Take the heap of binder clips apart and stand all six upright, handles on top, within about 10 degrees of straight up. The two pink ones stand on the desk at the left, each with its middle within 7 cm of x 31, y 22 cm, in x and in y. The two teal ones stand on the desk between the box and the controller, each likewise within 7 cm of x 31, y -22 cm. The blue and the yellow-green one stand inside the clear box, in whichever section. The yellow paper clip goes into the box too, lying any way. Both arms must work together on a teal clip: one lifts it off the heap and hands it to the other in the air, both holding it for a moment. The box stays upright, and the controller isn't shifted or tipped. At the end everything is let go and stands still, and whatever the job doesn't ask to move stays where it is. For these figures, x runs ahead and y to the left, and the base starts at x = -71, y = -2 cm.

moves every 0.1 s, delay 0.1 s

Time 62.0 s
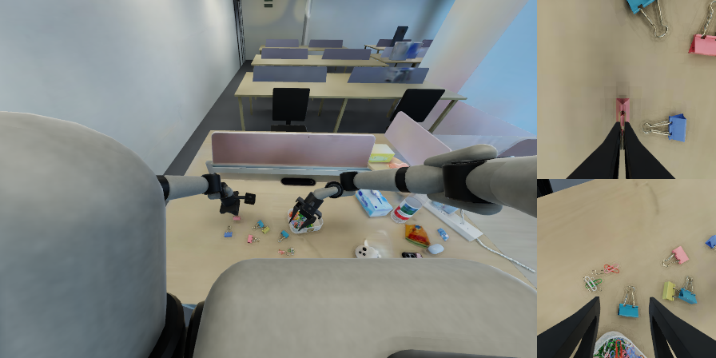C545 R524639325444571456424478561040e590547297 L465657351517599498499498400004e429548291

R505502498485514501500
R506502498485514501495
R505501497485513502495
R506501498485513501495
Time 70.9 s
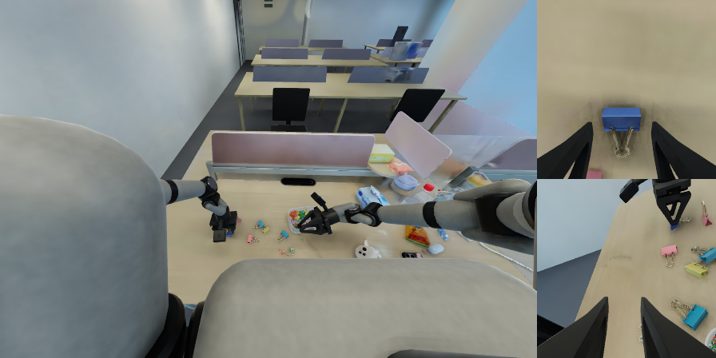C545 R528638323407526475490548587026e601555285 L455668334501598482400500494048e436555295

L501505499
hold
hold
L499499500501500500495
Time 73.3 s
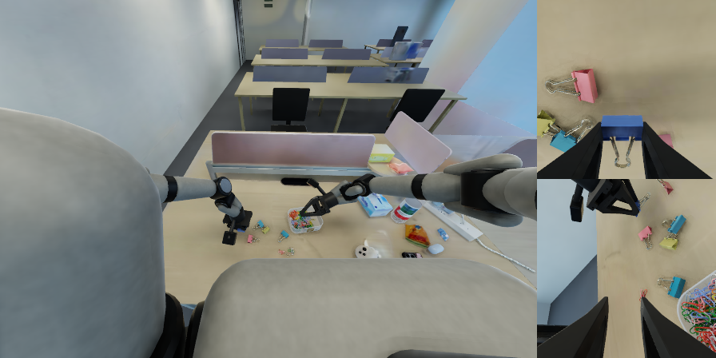C545 R532636339413541474518578560026e594549294 L473659334503600501402503522031e432547293

R493495520489503493500 L528488506512515501500
R489498512492502495500 L530487506512516500500
R486501506495501496500 L532487506512516500500
R489503501 L534487506512516499500
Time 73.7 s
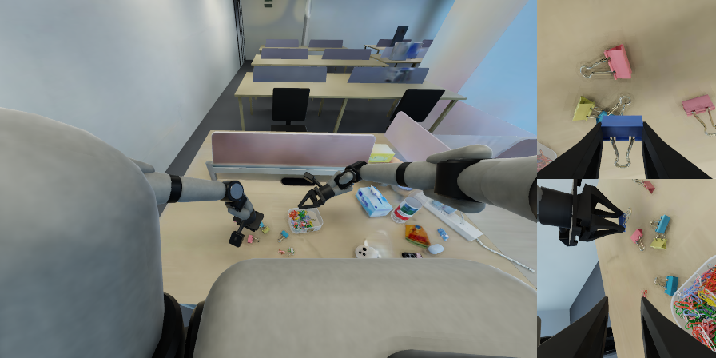C545 R530635345415544471528584547026e587548299 L484655336505599516410498543031e432545293

R491503500 L535487506512516499500
R496502501 L534486506512516499500
R497501501 L535486506513516499500
R497500501 L533487505512515499500
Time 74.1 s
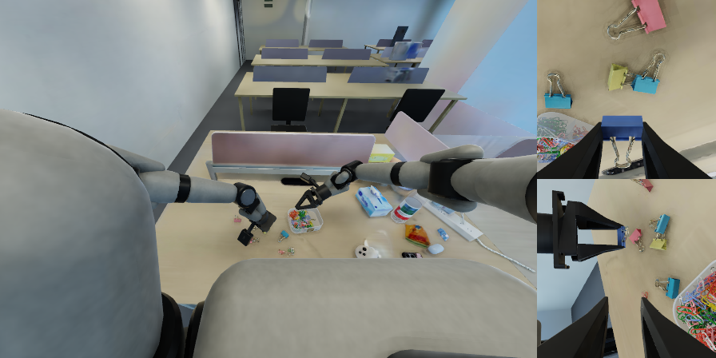C545 R528636345416546471530584546026e586549300 L496651337511595528420492559031e435544295

R497499501 L528489504510512499500
R497499502 L522490505508510500500
R498499502 L518492505507508500500
R497499501 L516493504506507500500
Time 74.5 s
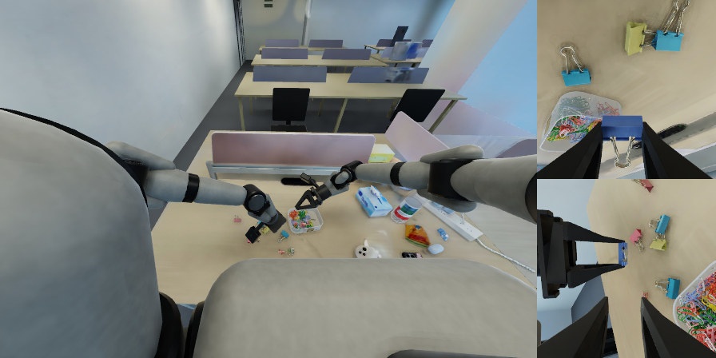C545 R528636345416546471530584546026e586549300 L507647338518591538432484572031e438544297

L514494502505505499500
L512494502504504499500
L510495502504504500500
L507495502503503500500
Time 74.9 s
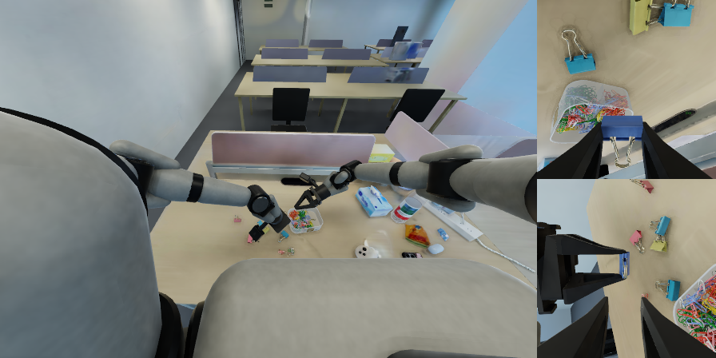C545 R528636345416546471530584546026e585549300 L512646339522589541437480575031e439544298

L508495502503503500500
L509495503504504500500
L509495502504504499500
L506496502502502499500
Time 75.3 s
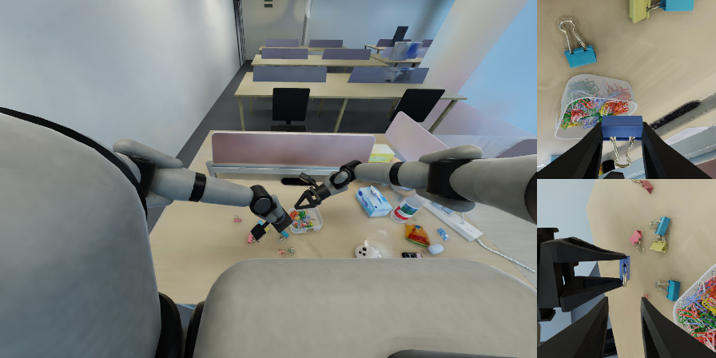C545 R528636345416546471530584546026e585549300 L514645339523587543440478577031e440544298

L503497501
L502498501
L502498501
L502498501
L502498501
L502498501
hold
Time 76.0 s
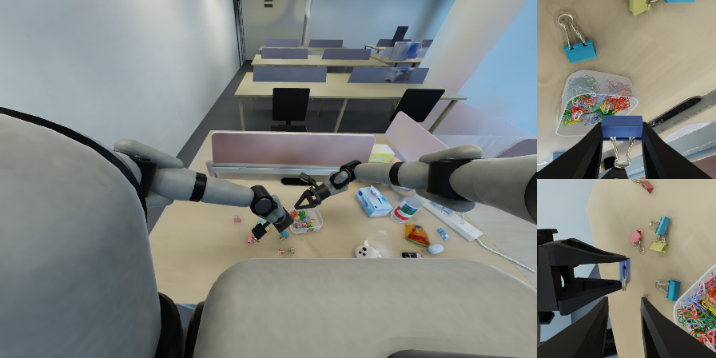C545 R528636345416546471530584546026e585549300 L515645339524587544441477577031e440544299

hold
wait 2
R497501499
R495502499
R490504498
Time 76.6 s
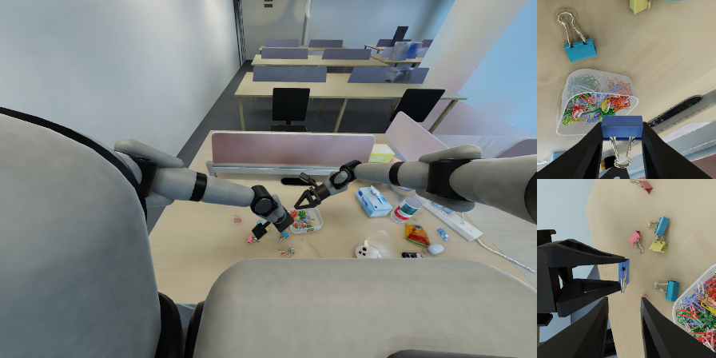C545 R527636345416546472530583546026e585549300 L515644339524586544441477578031e440544299

R488506496501500500500
R489505496
R491503495500501501495
R493503496499501501495
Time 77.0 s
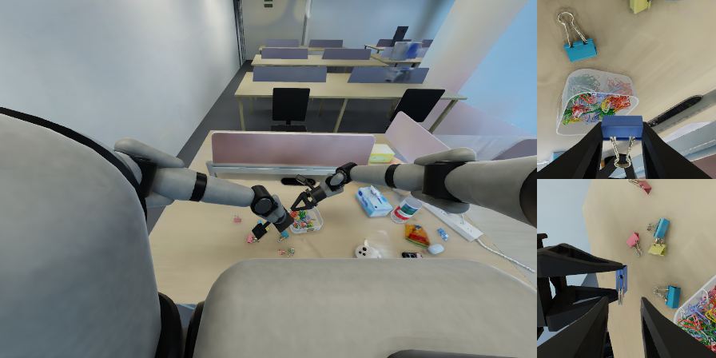C545 R524639345416547472531583547025e584551301 L515644339524586544441477578031e440544299

R493503495499500501495
R494504496
R495502498
R496501498
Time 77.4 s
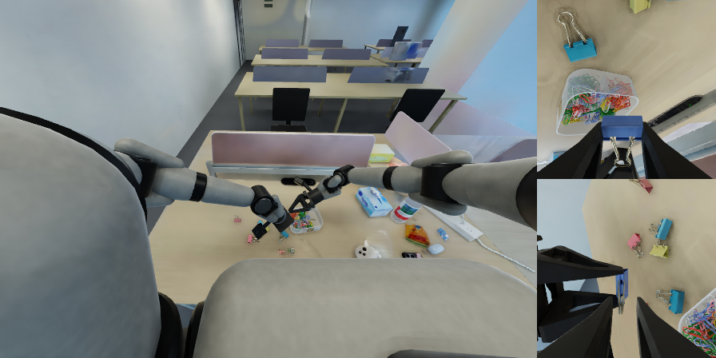C545 R521640343416547472531583546020e584552300 L515644339524586544441477578031e440544299

R496502498
R496501498500500501495
R496500498500500501495
R497498499
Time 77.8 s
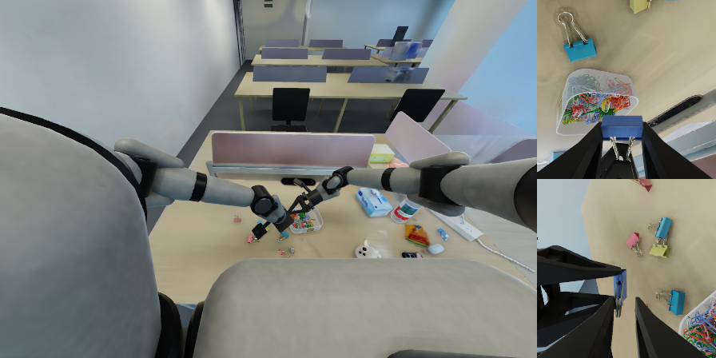C545 R521641343416547472531583546016e584553300 L515644339524586544441477578031e440544299

R498498499
hold
hold
R500499500500500501495
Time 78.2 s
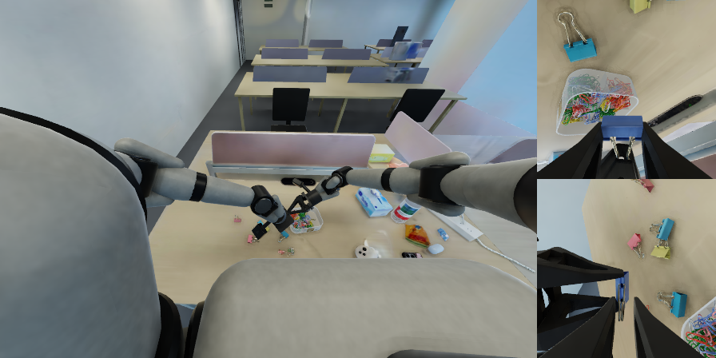C545 R520641342416547472531583546015e584553300 L515644339524586544441477578031e440544299

R500499500500500501495
R500500499500500500495
R500499499500500500495
R500499500500500501495
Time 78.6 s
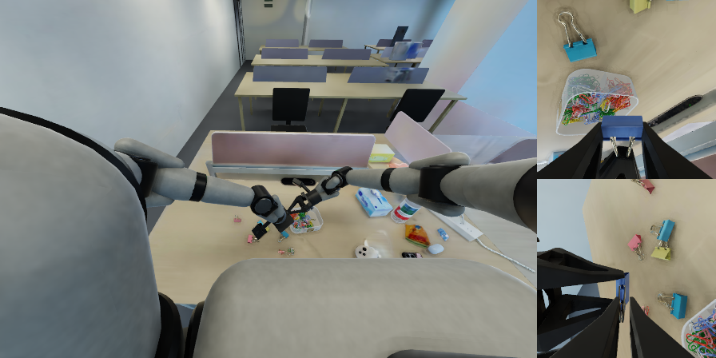C545 R520641342416546472530583547006e584553300 L515645339524586544441477577031e440544299

hold
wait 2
R499499500500500500509
hold
hold
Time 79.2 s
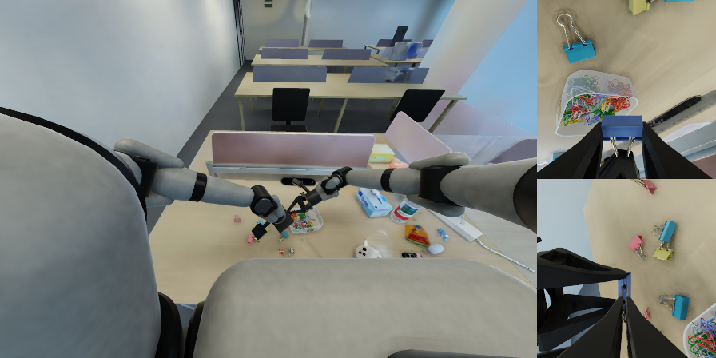C545 R519641342416546472530583547003e584553300 L515645339524587544441477577031e440544299

hold
L500499500500500500514
hold
L499499500500500500496
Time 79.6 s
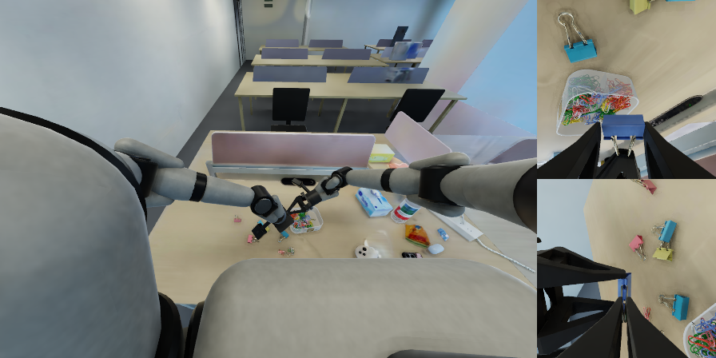C545 R519641342416546472530583547004e584553300 L515644339525586544441477578039e440544299

L498500501500500501492
L498500501500500501504
L499500500500500500509
L498500500500500500517
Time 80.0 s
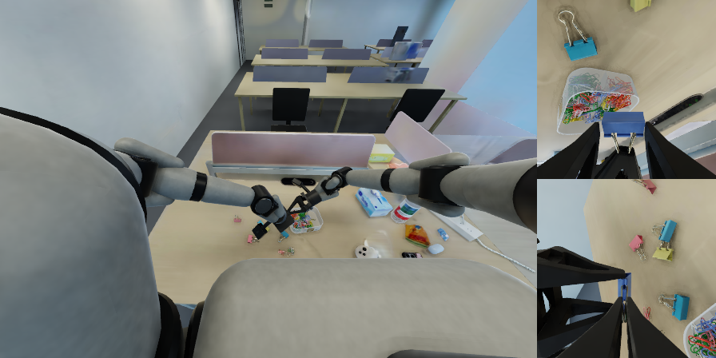C545 R519641342416546472530583546004e584553300 L516644339525586544441477578039e441544299

L498500500500500501514
R502498501 L497497498500500500508
R504497502 L495496496
R508495504 L492493492
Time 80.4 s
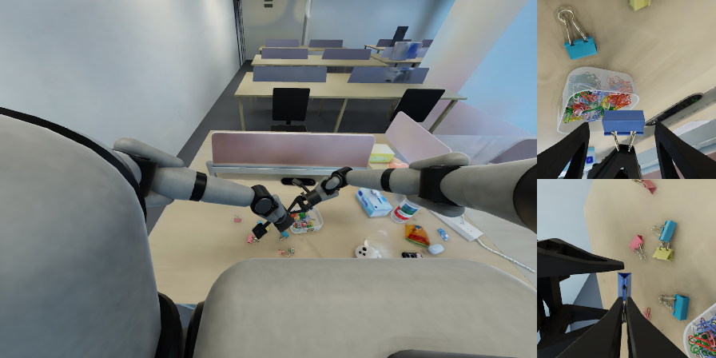C545 R519641342416546472530583546004e584553300 L515644339525586544442477578053e440543298

R511492506 L489491490
R516493509502500496500 L491493490497498502500
R520495509504500493500 L492497492494496504500
R521498509507499489500 L498506493490496505500
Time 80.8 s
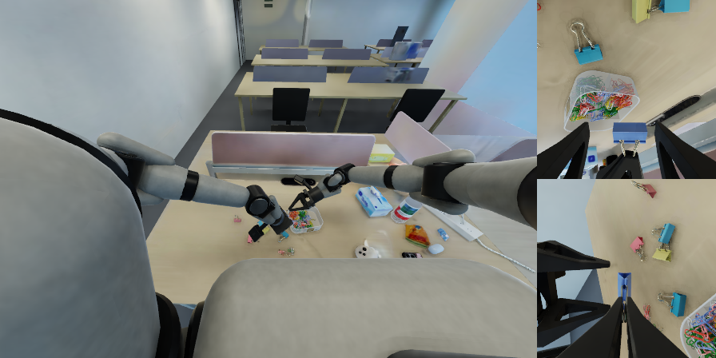C545 R522638345416547473531582548004e585551300 L512642335523588542441479578053e438541297

R521502508508498486500 L505511498488495505500
R520503507509498484500 L509516501486495506500
R521503508510498483500 L510521496484495507500
R522503508510498483500 L513522495484495507500
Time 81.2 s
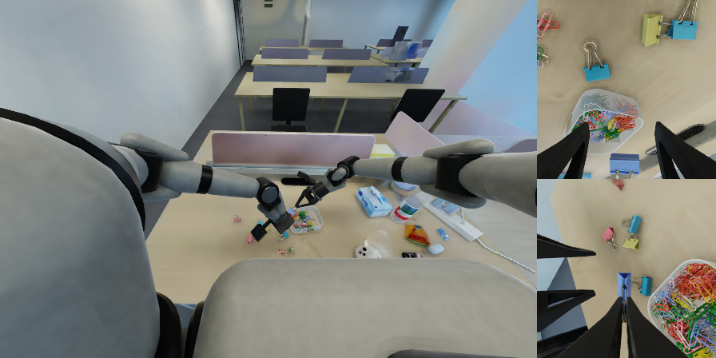C545 R530639349427565479545569557004e587545300 L513646335512595527437486576053e445544301

R522503509510498483500 L515521495484494506500
R522503508510498483500 L513521495485495505496
R522502508510499483500 L511522495487496505500
R522502508510499483500 L509522493490498503500
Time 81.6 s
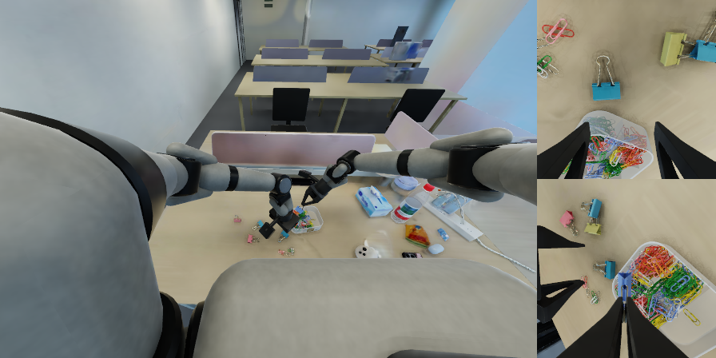C545 R538640352445583488557548567004e588541299 L515655336500600509432493573051e457551306

R522502508510498483500 L510520493493499500500
R521503508510498483500 L506514494496500500500
R521502508510498483500 L502509496
R519504507509498484500 L501504497
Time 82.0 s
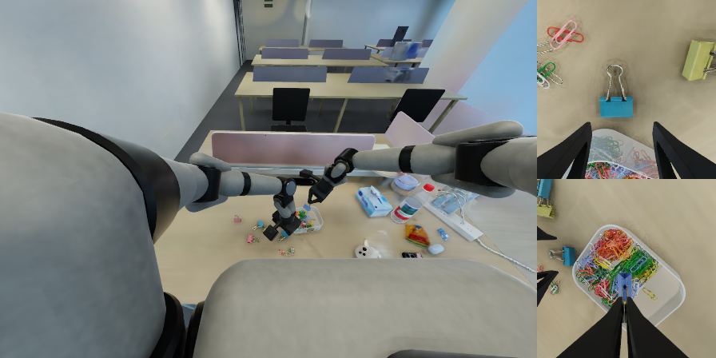C545 R546642356466594500565523573004e588538299 L518662334498600502431498572050e465557306

R514504506507498487500 L500502497
R510504504505498491500 L500501498
R503505502503498495500 L500501498
R503506501502499496500 L500501498
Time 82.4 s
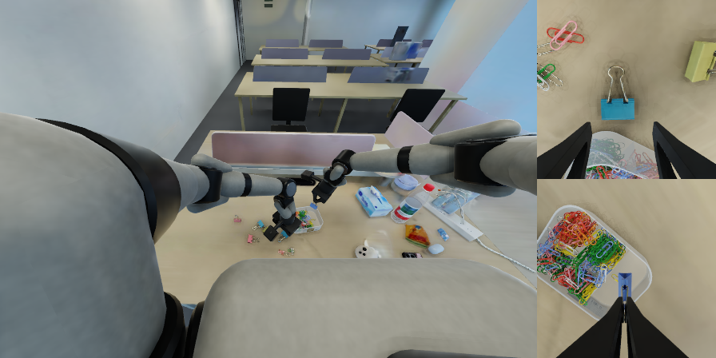C545 R552644359482598508566506575004e588538299 L518663334498600502431498572050e465557306

R503507500502499496500 L501500498
R502508499502499496500
R503509499501499497500
R502509499
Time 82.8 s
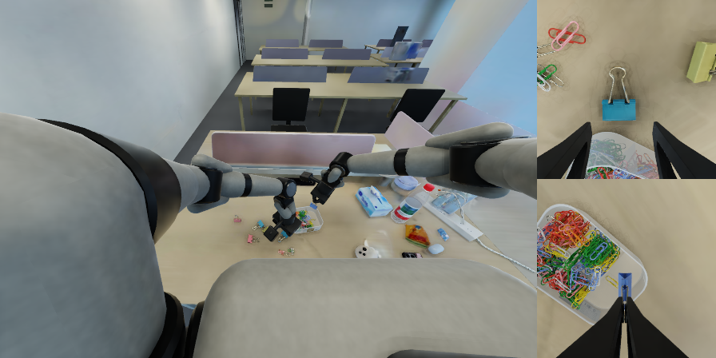C545 R552646359485598511565501576004e587539300 L518663334498600501431498572050e465558306

R502506499
R501503498
hold
hold
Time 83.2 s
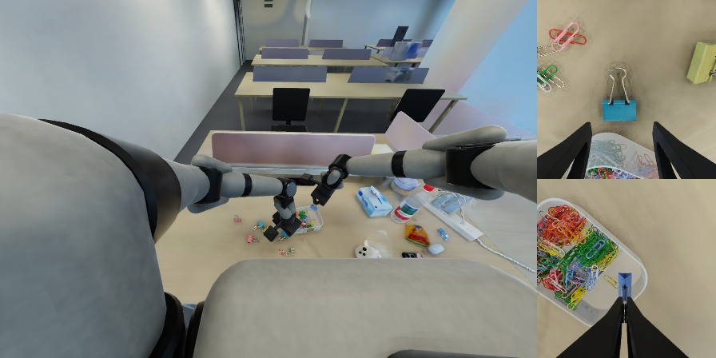C545 R553647359486598511565501576004e587540300 L518663334498600501431498572050e466558306

hold
R501503499501500500506 L500502499499499501500
R501504499 L501504499497499502500
R503508499501500501500 L502509498497499503500
R503511500502500502500 L504513498497500503500
R503516500 L503514498
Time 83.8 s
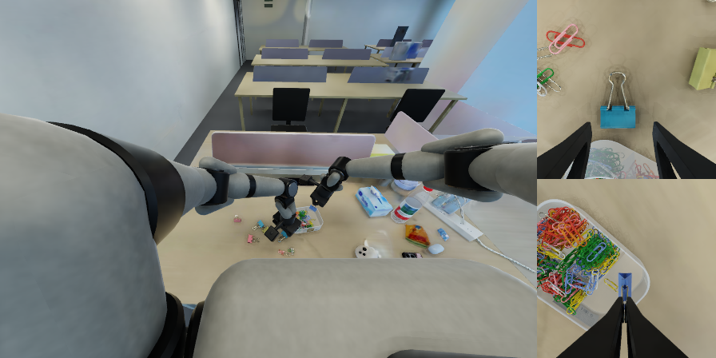C545 R552649359485598512565501576004e587542300 L518666334495600497430498571050e469560306

R504519499 L502513498
R503511501 L502507499
R495509501 L501503500
R496510502 L501501502
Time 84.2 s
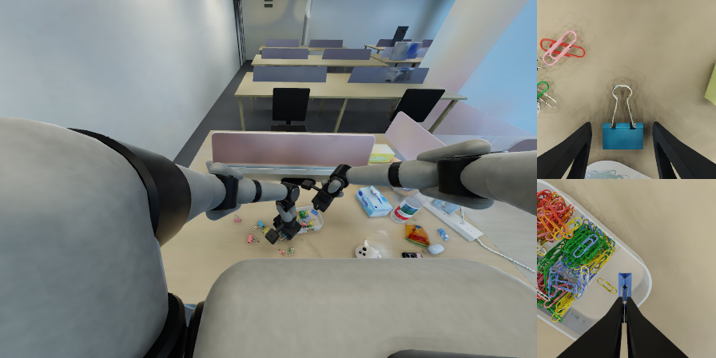C545 R555656358485598513566500575004e587546299 L518670332493600495430499571050e473563305

R498511501 L500502502
R498510498 L500502501
R498507500 L501501501
R497506502 L502500502
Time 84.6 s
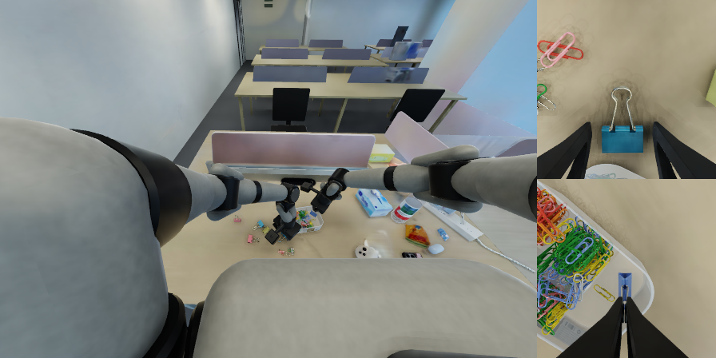C545 R555660358485598513566500575004e585549300 L518671332493600495430499571050e473563305

R498506501 L501500503
R497505500 L501499503
R497504500
R498505500
